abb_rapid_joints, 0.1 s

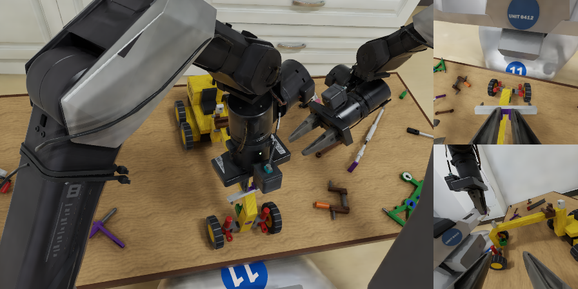R joints 11 127 -84 47 60 -88, 308 -123 449, -32 85 -41, 91 17 -36, 44. L joints -57 116 -86 43 7 113, 214 13 486, -10 -18 -98, -22 96 -15, 16. Camera -39 181 992, 54 -20 -81, -19 -97 12
T_ROB_R: MoveAbsJ [10.8,127.0,-84.1,46.6,59.8,-88.5], vmax, fine, tool0;
T_ROB_R: g_MoveTo 44.0;
T_ROB_L: MoveAbsJ [-56.6,115.7,-85.8,42.9,6.9,112.8], vmax, fine, tool0;
T_ROB_L: g_MoveTo 15.5;

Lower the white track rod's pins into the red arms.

T_ROB_R: MoveAbsJ [8.9,126.7,-83.6,46.6,55.3,-86.6], vmax, fine, tool0;
T_ROB_R: g_MoveTo 45.1;
T_ROB_L: MoveAbsJ [-58.3,114.1,-79.1,40.2,5.6,114.4], vmax, fine, tool0;
T_ROB_L: g_MoveTo 0.0;
